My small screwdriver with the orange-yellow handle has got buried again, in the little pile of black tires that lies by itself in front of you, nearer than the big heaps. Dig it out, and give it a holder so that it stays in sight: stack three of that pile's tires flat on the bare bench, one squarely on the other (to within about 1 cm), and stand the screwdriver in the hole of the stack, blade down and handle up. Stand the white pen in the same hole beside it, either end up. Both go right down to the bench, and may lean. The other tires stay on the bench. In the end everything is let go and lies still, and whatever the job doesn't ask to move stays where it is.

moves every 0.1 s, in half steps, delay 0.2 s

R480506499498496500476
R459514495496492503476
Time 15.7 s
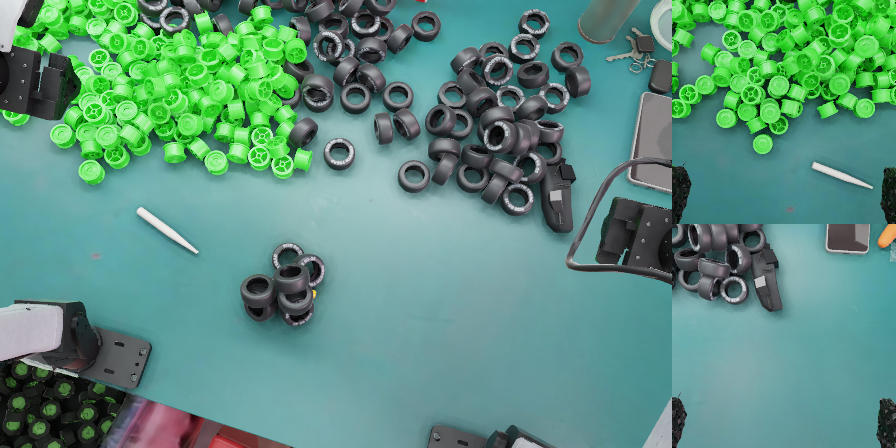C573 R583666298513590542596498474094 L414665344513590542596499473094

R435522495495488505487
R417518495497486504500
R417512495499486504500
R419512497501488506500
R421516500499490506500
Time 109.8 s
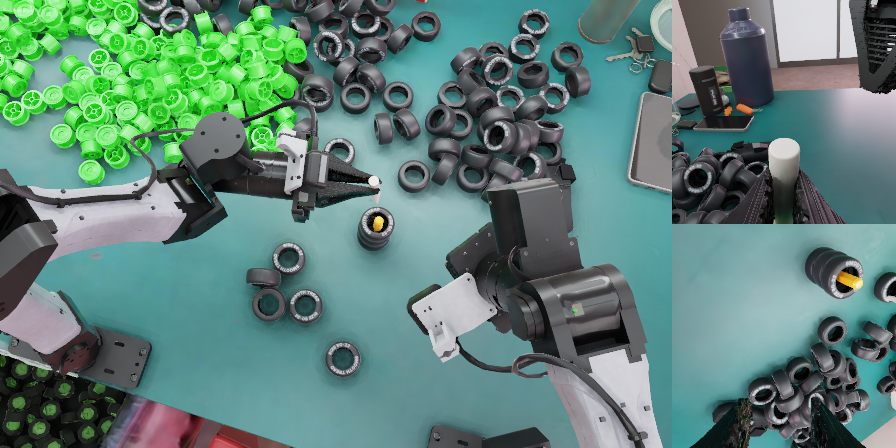C573 R538685294483592535442462572031 L513685319599505488488512401011

L508528501499500504490
L506518499
L504514499500500502490
L504512499500500502490
L504514499
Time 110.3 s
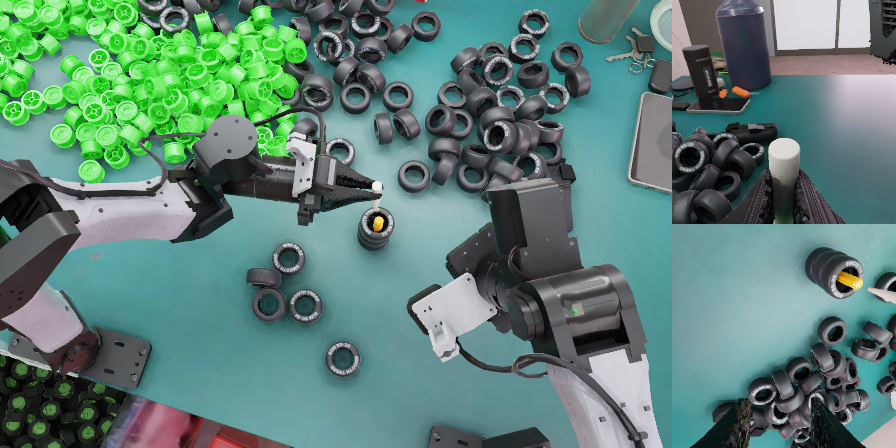C573 R538685294483592535442462572031 L514692319599509488487508401011

L506518499499500504490
L506518499
L504510499
L504506497
L504502497
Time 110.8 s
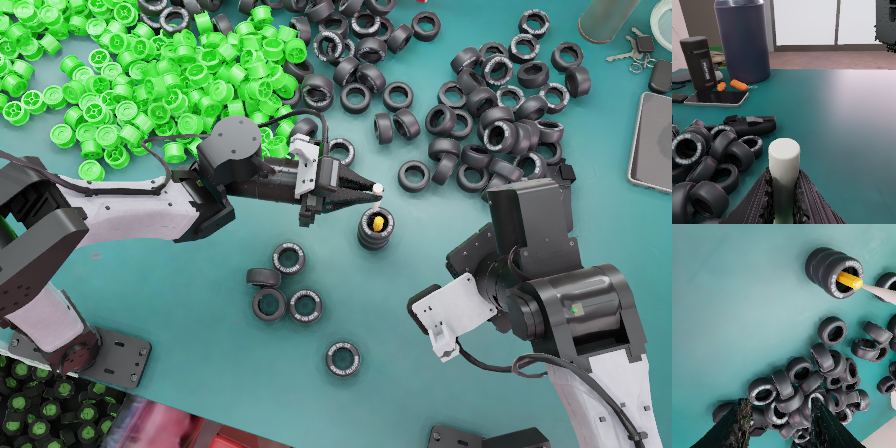C573 R538685294483592535442462572031 L514695320599511488487507401011

hold
hold
hold
hold
hold
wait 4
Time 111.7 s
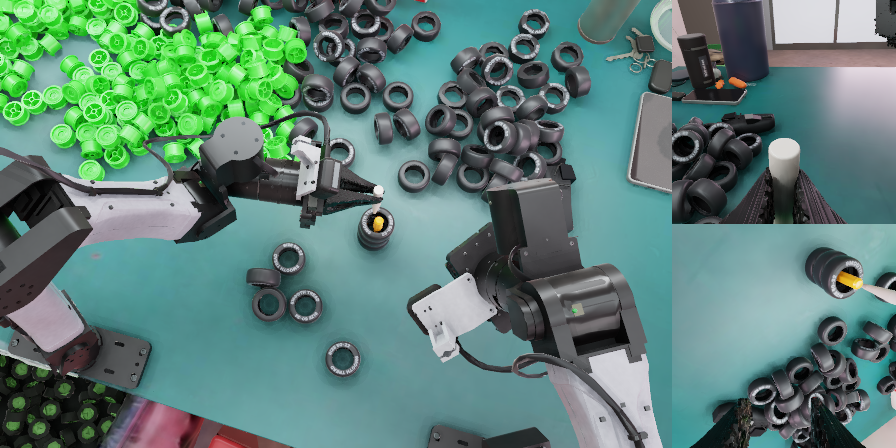C573 R538685294483592535442462572031 L514695319599511487487507401011

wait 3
L503514504492500503490
L507530505485498506490
L507548507481498511490
L507554505481500513490
L505550505485500510490
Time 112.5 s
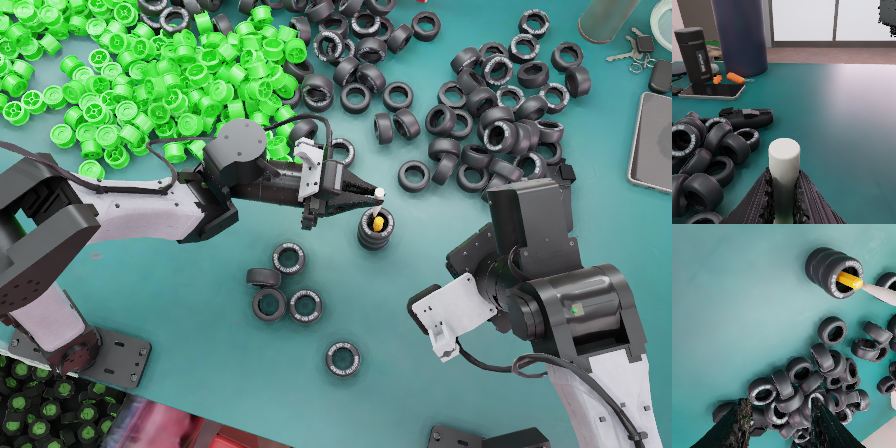C573 R538685294483592535442462572031 L515700319598514487486503401011

L505546505487498510490
L503536506489498508490
L503526506491498505490
L503512504492498503490
L503502504
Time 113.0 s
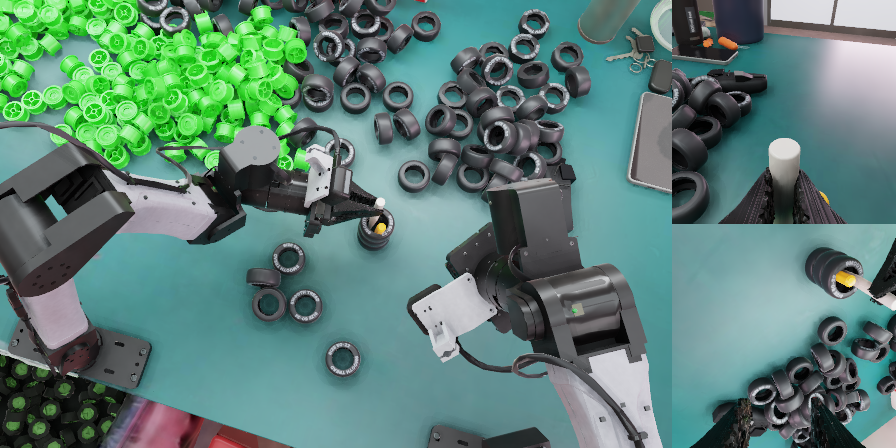C573 R538685294483592535442462572031 L515710319597520486487495401011

L503494504496498501521
L503494504496498501521
L503494504496498501517
L503494504
L503494504
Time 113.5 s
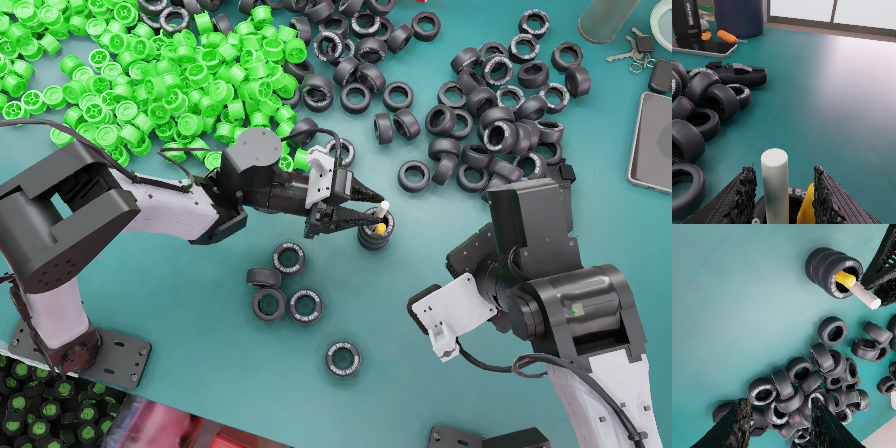C573 R538685294483592535442462572031 L515711319597521486487494401031

L503494504
L475490507496500503500
L449486509495500505500
L429458510496500503500
L412430504
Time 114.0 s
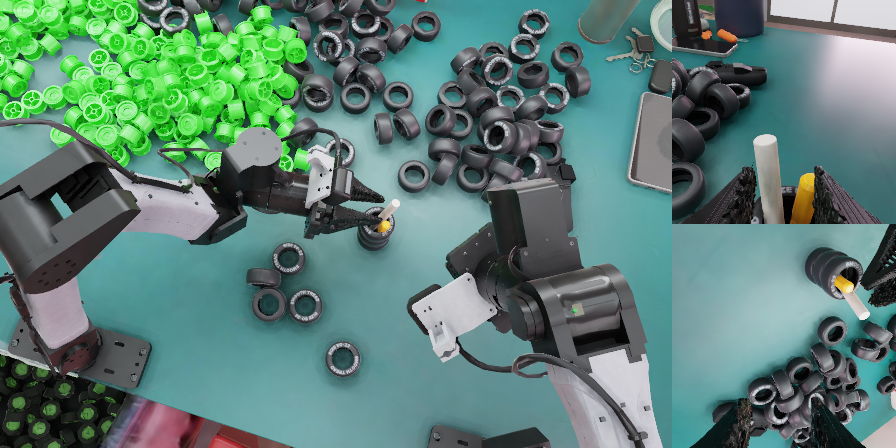C573 R538685294483592535442462572031 L515711320597521486488493401031

L424422492502506500500
L437432482502510500500
L458476475497512504500
L471508478493510509500
L479522479491508509500
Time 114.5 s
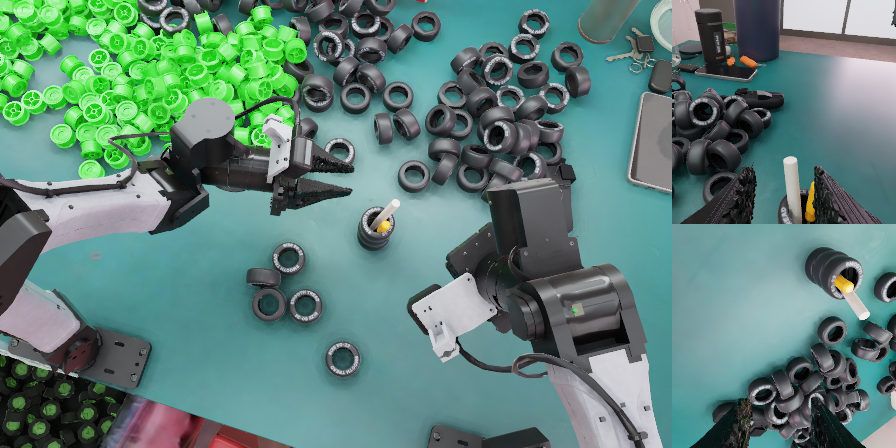C573 R538685294483592535442462572031 L503694324598517491491498400031

L481516482495508507500
L482512484497508504500
L484508484497508504500
L484508486496506503500
L484506486498506502500
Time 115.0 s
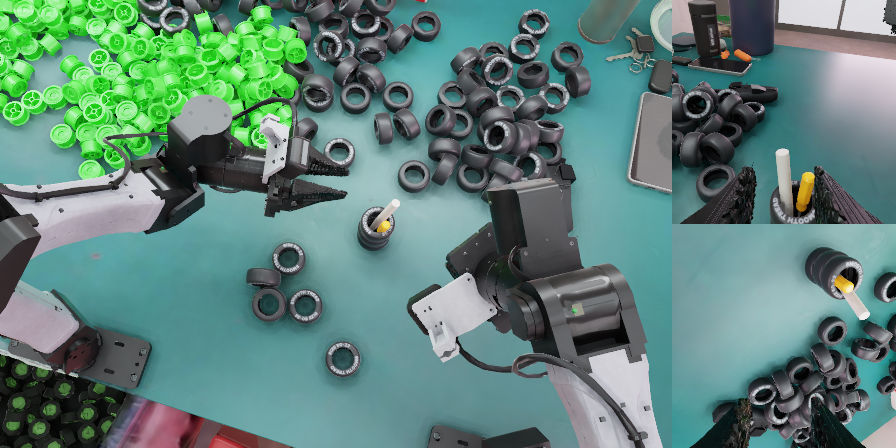C573 R538685294483592535442462572031 L503696323597519489490495401031

L484504488498506502500
L484504488498506502500
L484504488498506502500
L484504488498506502500
L484504488498506502500
L486502488
L489502489
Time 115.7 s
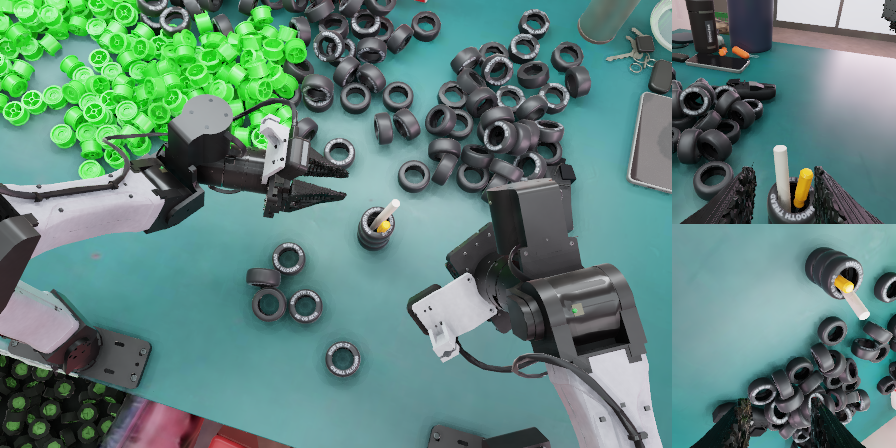C573 R538685294483592535442462572031 L502696323597520488489494401031

L490504489
L491506491
L491504491
L491504493
L493504493
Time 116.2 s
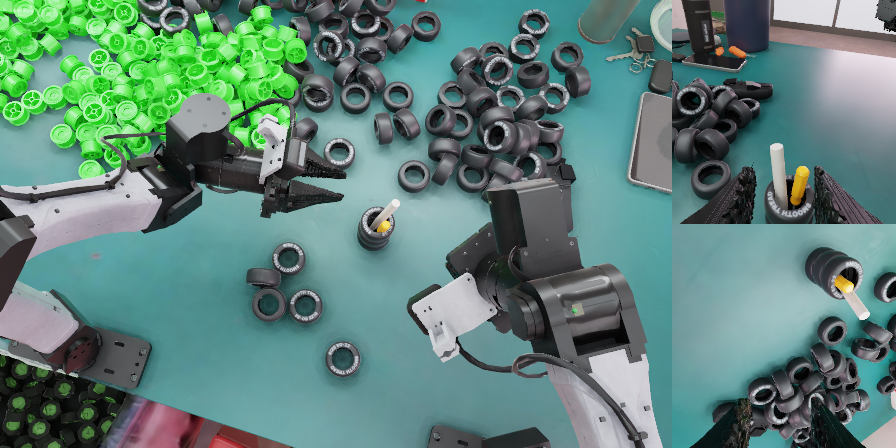C573 R538685294483592535442462572031 L502696322597520487488494401031

L493504493
L493504493
L493504493
L493504493
L493504493
L496502497
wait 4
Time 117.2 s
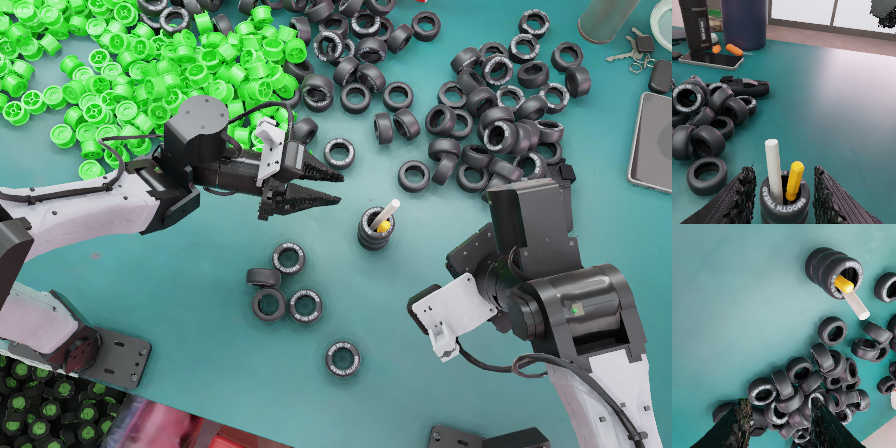C573 R538685294483592535442462572031 L501697322597521486487493401031

hold
hold
hold
hold
hold
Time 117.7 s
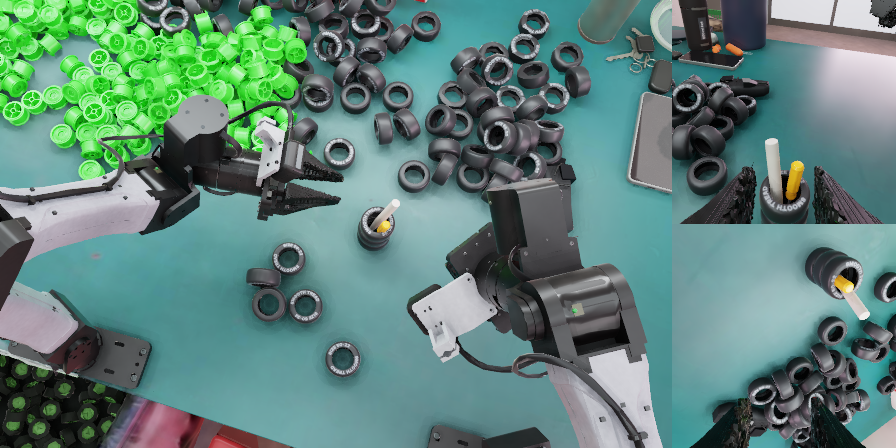C573 R538685294483592535442462572031 L501697322597521486487493401031

hold
hold
hold
hold
hold
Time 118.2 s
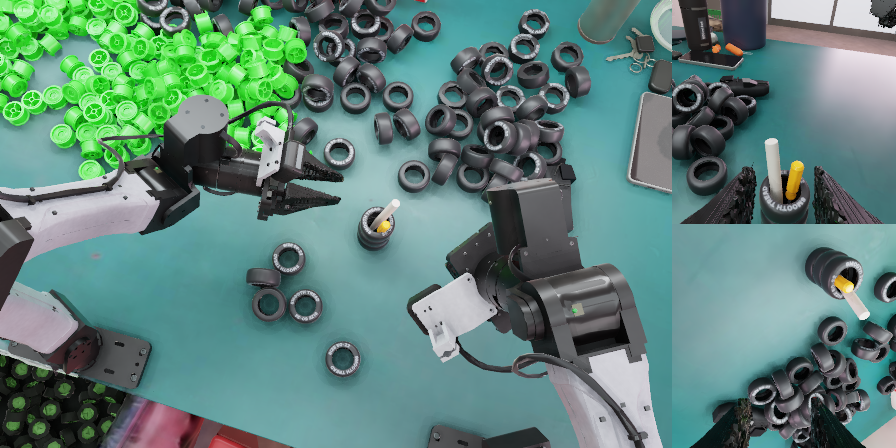C573 R538685294483592535442462572031 L501697322597521486487493401031

done
